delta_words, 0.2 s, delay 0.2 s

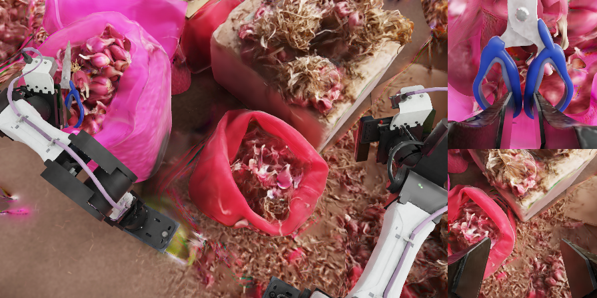R 314 838 332, -14 51 85, 99 0 16, 86. L -378 950 421, 20 74 64, 98 -10 -19, 22. Camera 1385, 0 94 33, 100 0 0

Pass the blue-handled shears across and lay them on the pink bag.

R right 0 tipaway 0 open 1 L right 6 down 9 near 3 tipright 2 close 22
